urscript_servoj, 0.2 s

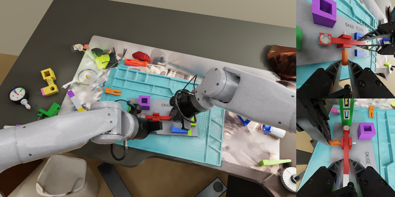R joints -8 -62 -24 -77 50 18 41, 420 14 40, -6 50 -86, 99 10 -1, 12. L joints 45 -33 -12 -114 -131 15 41, 359 60 37, 29 -46 -84, 8 -86 50, 14. Camera 83 40 790, 47 7 -88, 16 -99 0
servoj([-0.1409, -1.0899, -0.4181, -1.3499, 0.8699, 0.3074, 0.7139]) # right
rq_move(218) # right
servoj([0.7777, -0.5682, -0.2073, -1.9963, -2.2785, 0.2632, 0.7102]) # left
rq_move(213) # left

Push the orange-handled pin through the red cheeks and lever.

rq_move(255) # right
servoj([0.7723, -0.5745, -0.2102, -1.9811, -2.2813, 0.2715, 0.7082]) # left
rq_move(255) # left
